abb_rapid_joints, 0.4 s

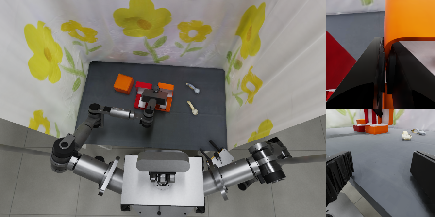R joints -92 63 -4 -81 72 -84 -42, 135 -263 22, 75 64 -14, 65 -76 0, 72. L joints 25 89 -13 -84 -6 85 -95, 489 47 99, 75 -12 -65, -16 -99 0, 2. Camera -27 -3 1301, 30 1 -95, 3 -100 0
T_ROB_R: MoveAbsJ [-91.9,62.5,-4.2,-80.5,71.6,-83.8,-42.4], vmax, fine, tool0;
T_ROB_R: g_MoveTo 72.0;
T_ROB_L: MoveAbsJ [24.6,89.1,-13.5,-84.2,-5.9,84.9,-94.6], vmax, fine, tool0;
T_ROB_L: g_MoveTo 2.2;

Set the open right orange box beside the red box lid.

T_ROB_L: MoveAbsJ [24.5,89.4,-13.2,-83.3,-6.1,84.9,-94.6], vmax, fine, tool0;
T_ROB_L: g_MoveTo 0.0;
